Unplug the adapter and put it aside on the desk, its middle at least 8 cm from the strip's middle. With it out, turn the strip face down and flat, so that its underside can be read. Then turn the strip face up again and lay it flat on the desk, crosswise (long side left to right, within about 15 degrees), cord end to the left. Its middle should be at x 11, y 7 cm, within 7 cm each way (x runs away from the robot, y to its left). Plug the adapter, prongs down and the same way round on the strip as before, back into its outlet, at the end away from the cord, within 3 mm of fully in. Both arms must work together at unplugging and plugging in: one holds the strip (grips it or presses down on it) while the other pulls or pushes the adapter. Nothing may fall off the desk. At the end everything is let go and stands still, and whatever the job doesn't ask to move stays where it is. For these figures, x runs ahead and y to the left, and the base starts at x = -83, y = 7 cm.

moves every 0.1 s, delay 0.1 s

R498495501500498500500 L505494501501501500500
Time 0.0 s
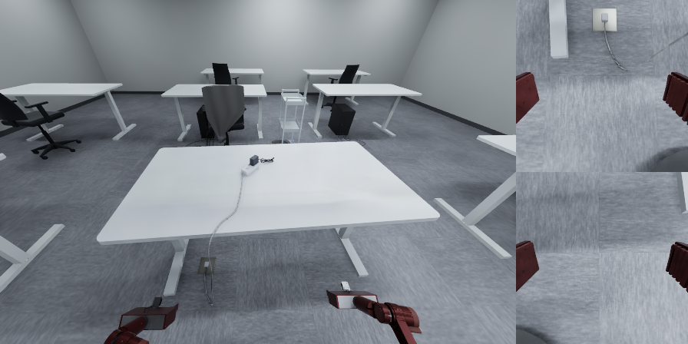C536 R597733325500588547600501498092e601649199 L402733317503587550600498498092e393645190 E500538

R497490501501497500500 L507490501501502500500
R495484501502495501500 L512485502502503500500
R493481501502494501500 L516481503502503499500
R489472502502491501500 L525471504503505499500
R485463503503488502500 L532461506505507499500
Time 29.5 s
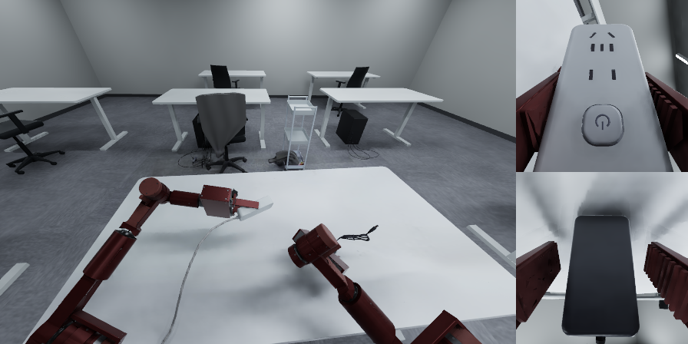C537 R567655338556571542440500580060e594640263 L500613349598518496514414452051e393631273 E500538

L503529495532507510490
L503530495532508511490
L502531495531510511490
L502531495531511511490
L502533495530512511490
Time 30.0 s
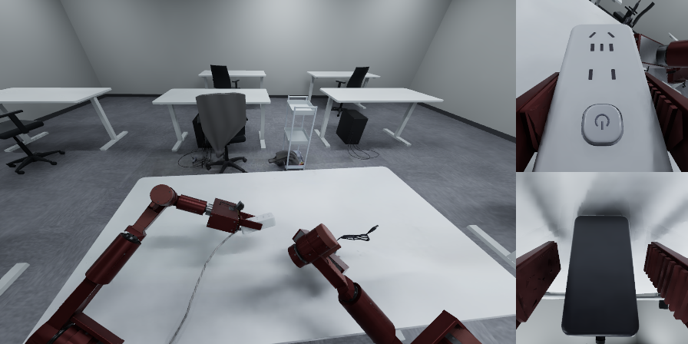C537 R567655338556571542440500580060e594640263 L502629346592540497514462409051e392631272 E500538

L502536495529513511490
L502540497523510509490
L502546497518508507490
L500539498509504504490e506510487
L500532499e508510488
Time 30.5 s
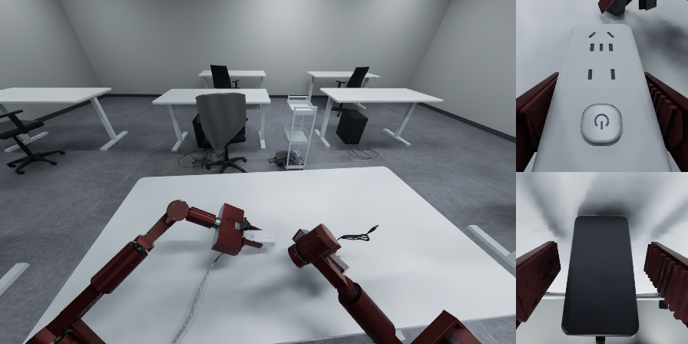C537 R567655338556571542440500580060e594640263 L503648344585553500500500400051e392632270 E500538

L500521500
L500512499
L500506499
hold
hold
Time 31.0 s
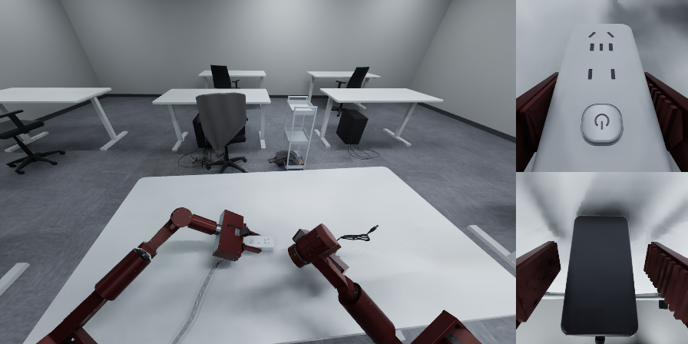C537 R567655338556571542440500580060e594640263 L503656344585553501501500400051e393635267 E500538

hold
hold
R500500500500500500460
R500500500500500500460
R500500500500500500462
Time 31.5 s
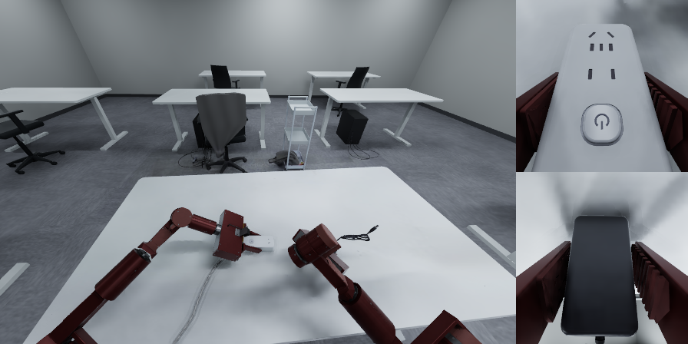C537 R567654338556571542440500580034e594640263 L503656344585553501501500400051e393635267 E500538

R500500500500500500470
R500500500500500500471
R500500500500500500471
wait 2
R500495500
R500490500
R496484501499502504490e480501497
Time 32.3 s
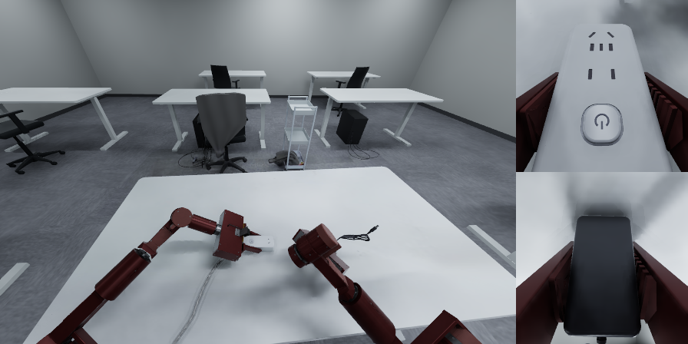C537 R567654337556571542440500580030e593640263 L503656344585553501501500400051e393635267 E500538

R491479502497503508490e469500497
R481486502494505517490
R473492503492507523490
R471493504491508526490e455489501
R471493505491509527490e454487500
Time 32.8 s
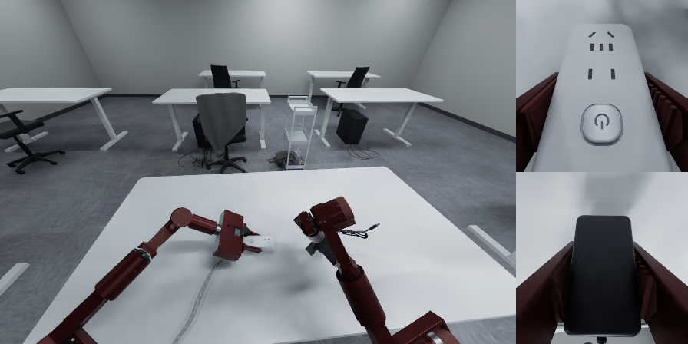C537 R559646339538587531449492585030e579637265 L503656344585553501501500400051e393635267 E500538

R469494504491509527490
R469494503491508527490
R469492504491508527490
R470492504490509527490
R471492504490509527490
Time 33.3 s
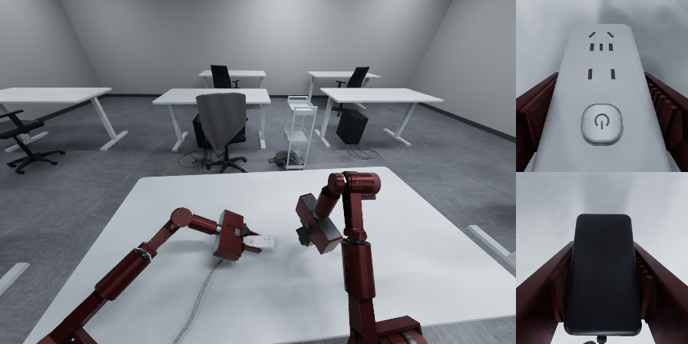C537 R543642341493599511469487594030e561629268 L503656345585553501501500400051e393635267 E500538

R471492505491508526490
R470492505491508527490e499495505
R470492504491509527490e505499503
R468492504491508526490
R466492505491507525490
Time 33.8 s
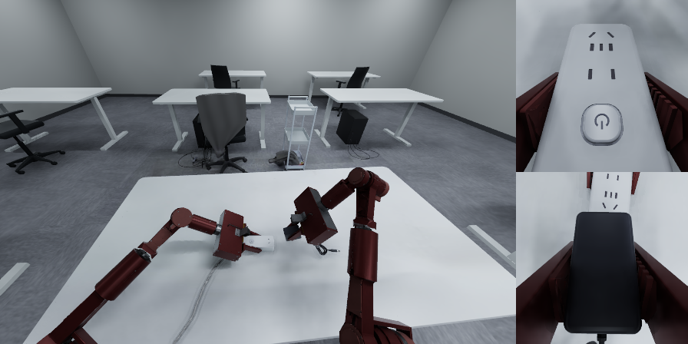C537 R527638344446584500491494599030e557625270 L503656345585553501501500400051e393635267 E500538

R463495503494505515490e496502494
R461498501498502506490e501506494
R473506499
R483510499
R493510499e513509498
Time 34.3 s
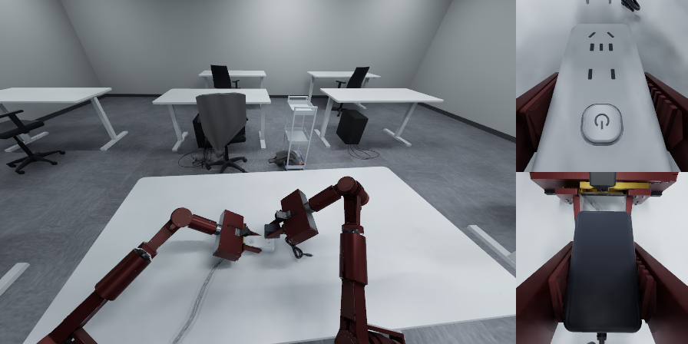C537 R510637345430572498497500600030e554625267 L503656345585553501501500400051e393635267 E500538

R499509499e520512500
R501506500
R501502501
hold
hold
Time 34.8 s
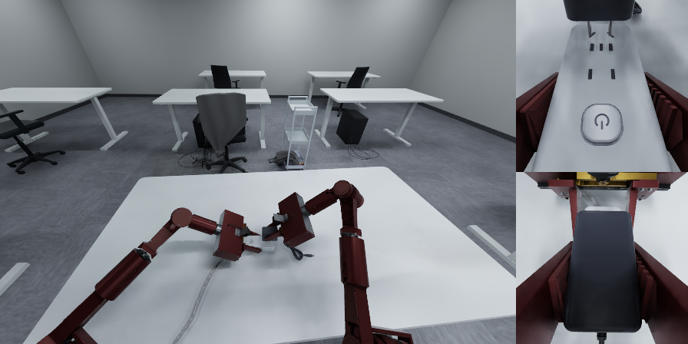C537 R508641345430572498497500600030e558628267 L503656345585553501501500400051e393635267 E500538

hold
R499502499
R498503499
R498504499
R499505500e516508501
R500505500e520509502
R501505500
R501503500
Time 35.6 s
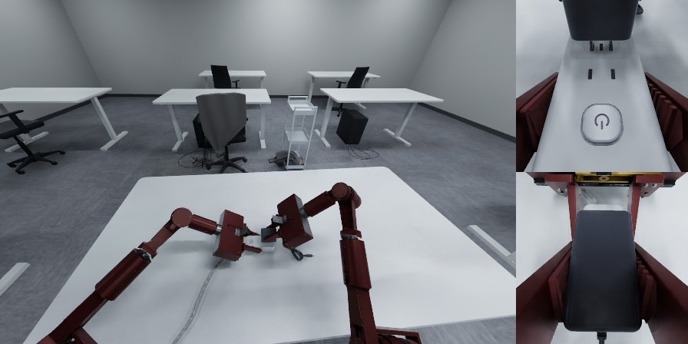C537 R508643345430572498497500600030e562630266 L503656345585553501501500400051e393635267 E500538

hold
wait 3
R500502500
R500504500
R500506500
R500507500e512505499
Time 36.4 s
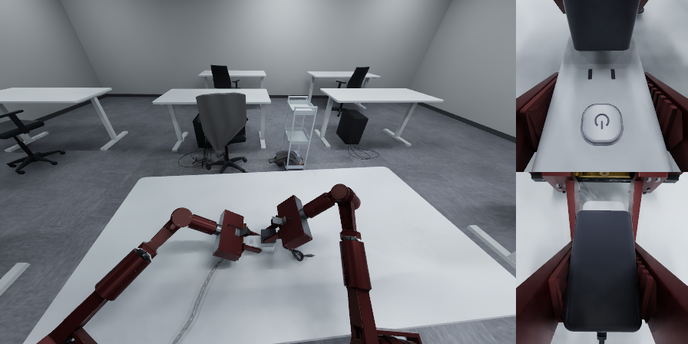C537 R507644345430572498497500600030e563631266 L503656345585553501501500400051e393635267 E500538

R501506500e514506500
R502507500
R500505500
R500503500
R501503500
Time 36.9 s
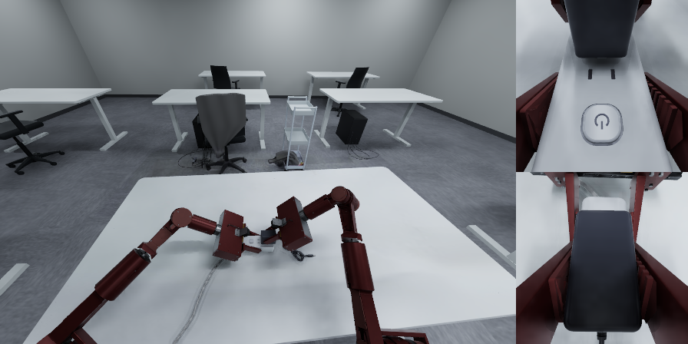C537 R507645345429571498496499600030e566633266 L503656345585553501501500400051e393635267 E500538

R501503499
R500503499
R500503500
R501503500
R501503500
R501503500
R500502500
R500503499
R501503500
R501503500
R501503499
R500503500
R500505500
R501505499
R501504499
hold
R500502500
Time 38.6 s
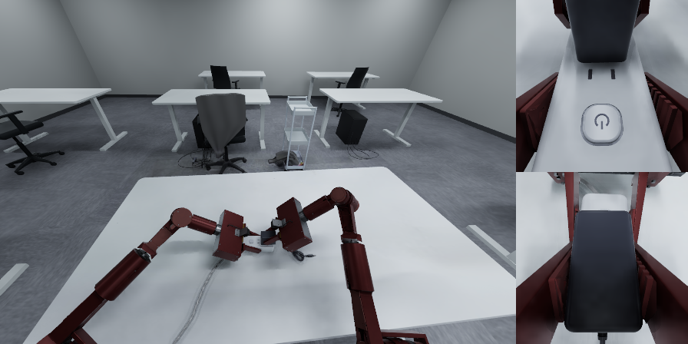C537 R507646345430571498496499600030e566633266 L503656345585553501501501400051e393635267 E500538

R501502500
R501503500
R500503500
hold
hold
R501502500
R501502500
R500502500
R500502500
R501502499499501500531 L500501500500500500529
R501502499499501500531 L500501500500500500529
R500502500499500500520 L500501499500500500519
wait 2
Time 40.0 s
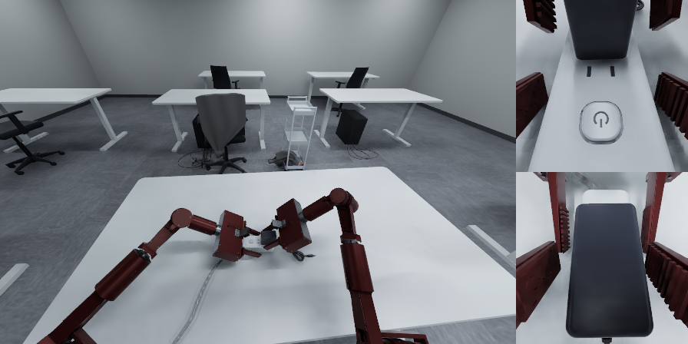C537 R507647345430571497497501600060e567633266 L502656345585553501501501400079e393635267 E500538

hold
R504497500 L498497500
R508494500 L496494500
R516485500 L491486500
R524477500 L487480500
R526475500e519497512 L483474500
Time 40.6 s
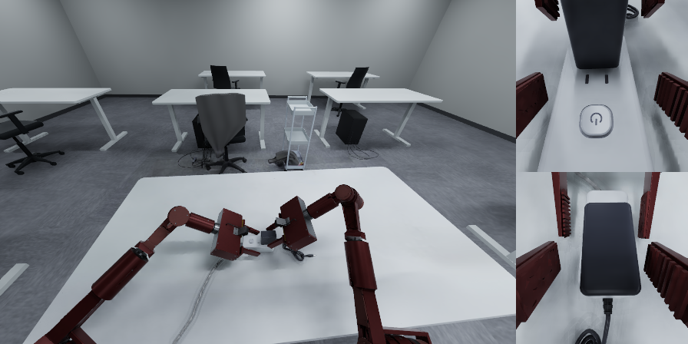C537 R512643344430572497496501600060e568632267 L501652344585553501500501400079e392634267 E500538

R526475500e521497513 L480469500
R520483501 L482472500
R512490501 L485476500
R505495501 L490484500
L494491501
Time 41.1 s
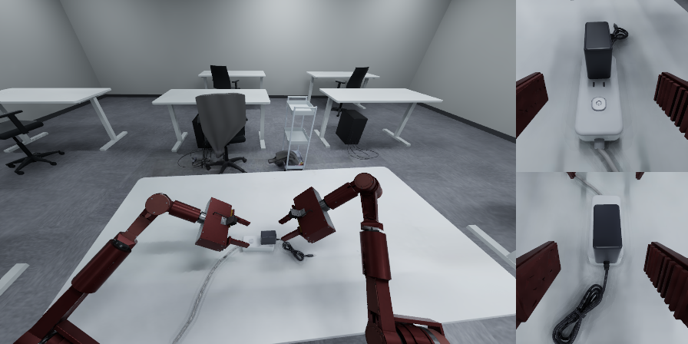C537 R522633345430572497497501600060e575630272 L491637344585553501500501400079e386631270 E500538

L497497500
Re505502500
Re505502500
hold
hold
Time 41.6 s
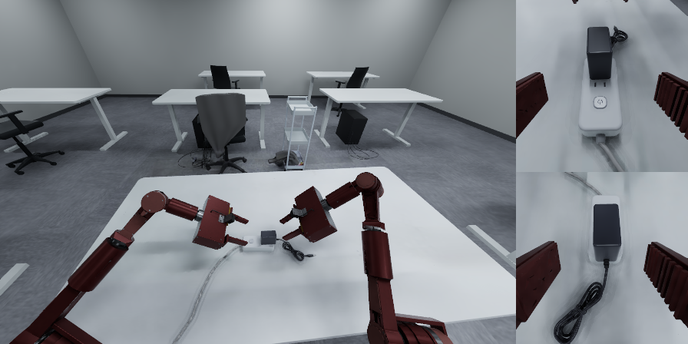C537 R522633345430571497497501600060e576630273 L491636344585553501500501400079e385631270 E500538

hold
hold
hold
hold
hold
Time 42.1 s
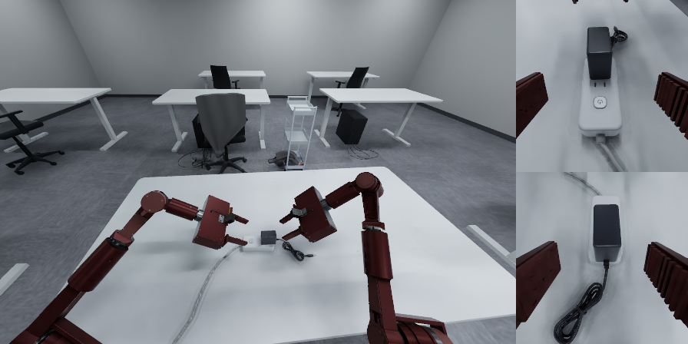C537 R522633345430571497497501600060e576630273 L491636344585553501500501400079e385631270 E500538

hold
hold
hold
hold
hold
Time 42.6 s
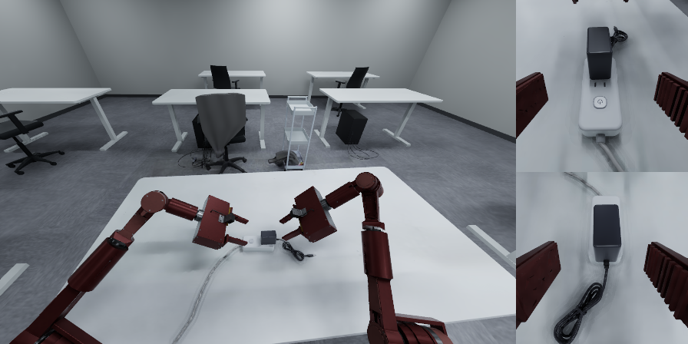C537 R522633345430571497497501600060e576630273 L491636344585553501500501400079e385631270 E500538

hold
hold
hold
hold
hold
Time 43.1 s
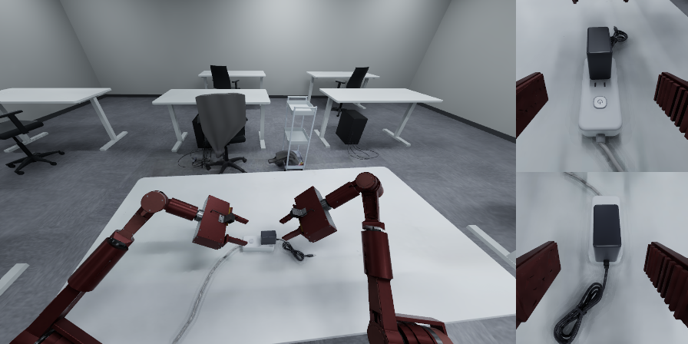C537 R522633345430571497497501600060e576630273 L491636344585553501500501400079e385631270 E500538

done
